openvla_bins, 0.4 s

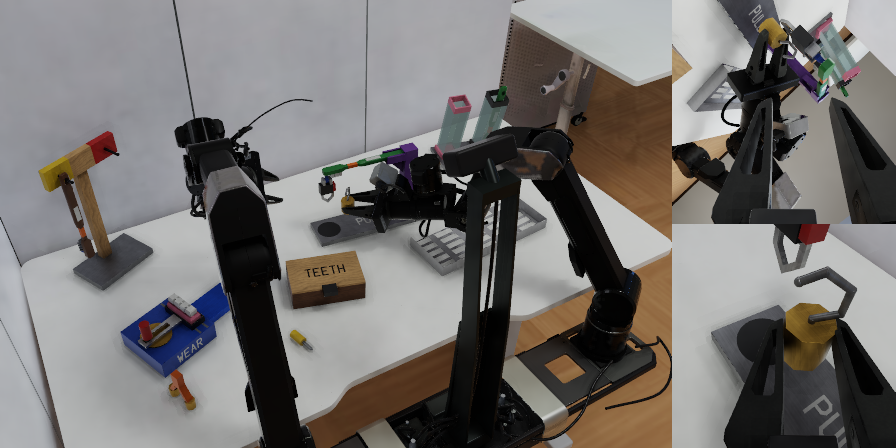R 29 -41 1359, -92 -3 39, 26 -79 56, 28. L -110 -62 1210, 52 5 85, -15 -98 15, 35. Camera 922, -1 -76 -65

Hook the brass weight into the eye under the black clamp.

120 125 143 128 129 127 40 128 128 128 128 128 128 96
